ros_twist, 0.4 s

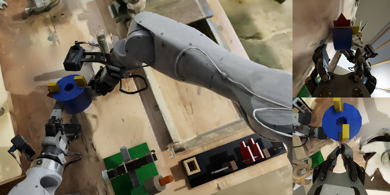R 514 104 67, -9 64 -77, 85 -35 -39, 5. L 473 193 72, 86 -37 -37, 41 5 91, 83. Camera 223 42 798, 30 -9 -95, -29 -96 0

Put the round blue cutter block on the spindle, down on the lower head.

right_twist: {linear: {x: 0.000, y: 0.000, z: 0.000}, angular: {x: 0.00, y: 0.00, z: 0.00}}
right_gripper: {position: 0.000}
left_twist: {linear: {x: 0.042, y: -0.018, z: -0.017}, angular: {x: 0.00, y: 0.00, z: 0.00}}
left_gripper: {position: 0.082}
